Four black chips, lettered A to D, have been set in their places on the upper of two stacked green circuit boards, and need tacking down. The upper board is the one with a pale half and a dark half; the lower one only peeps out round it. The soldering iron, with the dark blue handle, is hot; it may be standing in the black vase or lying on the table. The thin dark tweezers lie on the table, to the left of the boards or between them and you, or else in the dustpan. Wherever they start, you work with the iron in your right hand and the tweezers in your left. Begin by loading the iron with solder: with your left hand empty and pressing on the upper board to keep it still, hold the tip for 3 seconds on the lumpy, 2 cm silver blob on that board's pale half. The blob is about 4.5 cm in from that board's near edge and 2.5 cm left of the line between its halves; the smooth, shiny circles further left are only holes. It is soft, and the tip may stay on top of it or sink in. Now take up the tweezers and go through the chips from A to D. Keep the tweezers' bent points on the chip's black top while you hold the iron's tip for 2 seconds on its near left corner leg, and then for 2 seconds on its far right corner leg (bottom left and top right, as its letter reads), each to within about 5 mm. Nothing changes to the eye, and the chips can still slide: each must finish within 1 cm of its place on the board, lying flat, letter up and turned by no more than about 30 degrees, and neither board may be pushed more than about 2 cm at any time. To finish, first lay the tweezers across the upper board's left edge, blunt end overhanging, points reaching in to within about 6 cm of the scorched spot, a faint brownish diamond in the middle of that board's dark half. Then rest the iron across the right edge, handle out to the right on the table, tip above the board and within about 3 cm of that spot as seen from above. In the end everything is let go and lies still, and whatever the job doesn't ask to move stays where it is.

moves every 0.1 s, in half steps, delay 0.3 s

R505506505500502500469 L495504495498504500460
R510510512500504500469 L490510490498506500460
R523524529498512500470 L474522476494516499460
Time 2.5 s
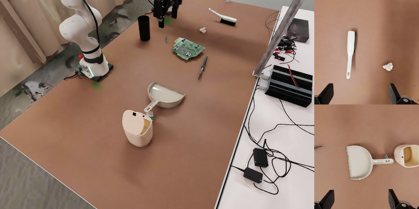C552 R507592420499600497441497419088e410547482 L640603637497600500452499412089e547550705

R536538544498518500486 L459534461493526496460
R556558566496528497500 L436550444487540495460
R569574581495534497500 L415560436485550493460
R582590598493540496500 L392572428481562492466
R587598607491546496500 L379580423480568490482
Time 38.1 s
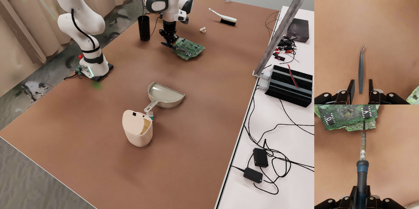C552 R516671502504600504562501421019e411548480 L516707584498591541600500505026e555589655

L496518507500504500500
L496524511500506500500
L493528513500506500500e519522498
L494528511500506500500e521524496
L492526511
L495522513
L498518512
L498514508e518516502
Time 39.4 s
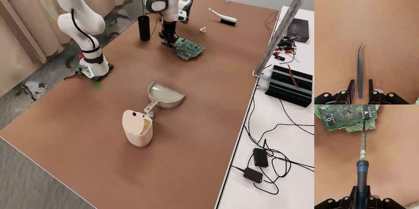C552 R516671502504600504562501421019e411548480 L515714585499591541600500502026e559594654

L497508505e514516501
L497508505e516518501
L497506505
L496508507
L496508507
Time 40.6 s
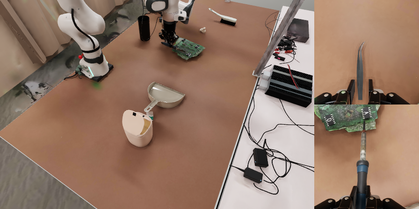C552 R516671502504600505562501421019e411548480 L515715585499591541600500502026e562597654

L497506504
L497506504
L497506504
L497506504
L497506504500500500474
L497506504500500500474
L497506504500500500475
L498502502500500500491
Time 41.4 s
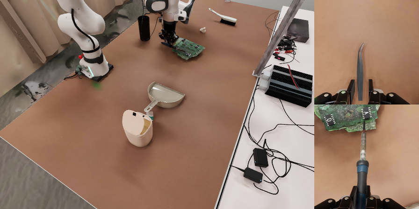C552 R516671502504600505562501421019e411548480 L515715586499591541600500502025e562598654

L498502502500500500491
L498502502500500500491
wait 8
L498492502
L498484502
L498456502
L498430502
L507404493496494499491
L521384486495486497491e515446538
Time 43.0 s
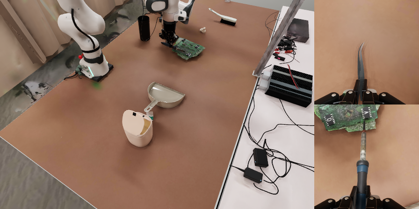C552 R516671502504600505562501421019e411548480 L515715586500591542600500501009e562597655

L546392474491474494491e518444540
L564408466489464492491
L580430455485450491491
L587442450484440489491
L591444443478430489491
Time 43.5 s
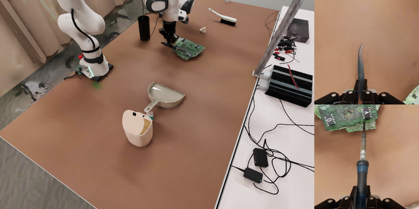C552 R516671502504600505562501421019e411548480 L517703582497592539599499511009e565594658

L596444438476424487491
L599442442474422485491
L600440447474422485491
L595438452475422483491
L590440459475422483491
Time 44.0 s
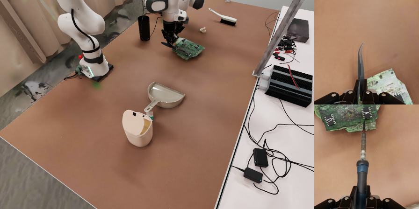C552 R516671502504600505562501421019e411548480 L536697571489597524583496556009e570590664

L584442468475420483491
L581446473475420483491
L578448479477420481492
L577450483477420481492
L571452483477420481492
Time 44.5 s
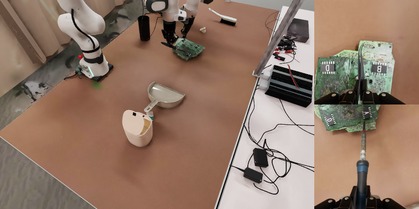C552 R516671502504600505562501421019e411548480 L551693561490599504544501590009e572585670

L568452485475420481492
L564454484476422479492
L561454482474422476492
L556456476474422475492
L550454473474422475492
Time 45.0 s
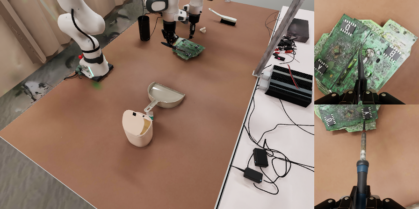C552 R516671502504600505562501421019e411548480 L560691556498600491499509600009e569579672

L544454472476428475492
L540452471476434477492
L531454465480444480492
L525458458479454484492
L511468445482468486492
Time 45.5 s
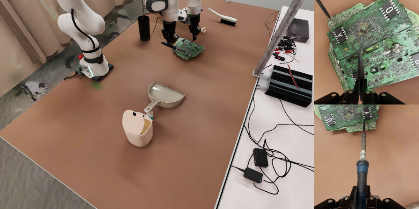C552 R516671502504600505562501421019e411548480 L566692552515597484454522586009e563576670

L500478437486478489492
L498482440489488492492
L499486445491494494492
L510482459493496495492
L520474469495496495492
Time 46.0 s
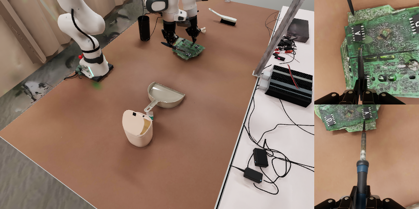C552 R516671502504600505562501421019e411548480 L563694546525595482439530574009e557577664

L525464476495496495492
L527458479495496493492
L524458480493498493492
L522458480493498493492
L517462485495498495492
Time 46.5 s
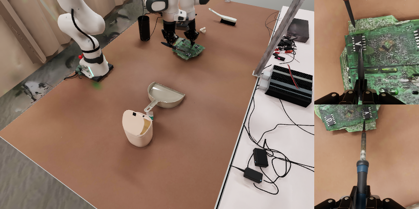C552 R516671502504600505562501421019e411548480 L562696544524595482439530573008e556580662

L512470492
L508480502
L503490507
L500496510
L496502509
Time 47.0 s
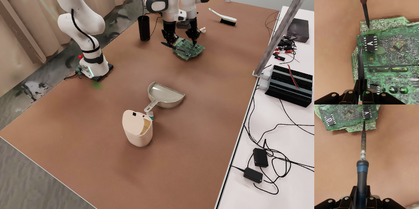C552 R516671502504600505562501421019e411548480 L565692540527594479439534572008e555580662

L496504509
L496506509
L496504507
L497500505
hold
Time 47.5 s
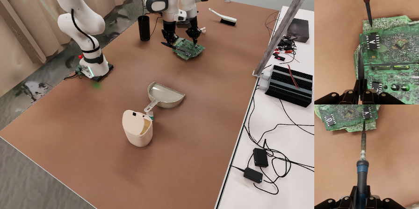C552 R516671502504600505562501421019e411548480 L565691541528594479439534572008e555579662

hold
hold
hold
hold
hold
